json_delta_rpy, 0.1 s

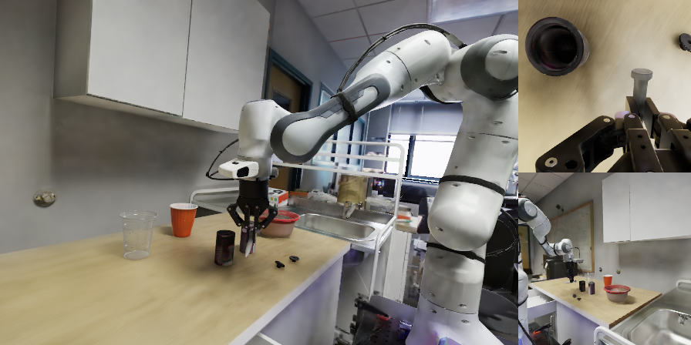R 441 198 253, 4 -14 -99, -88 -47 3, 12. Camera 85 741 464, 54 -84 -6, -83 -54 9

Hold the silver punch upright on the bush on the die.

{"arm": {"position": {"x": -0.9, "y": 1.3, "z": -11.3}, "rotation": {"roll": 0.7, "pitch": 0.5, "yaw": 0.0}, "grip": 0.00}}
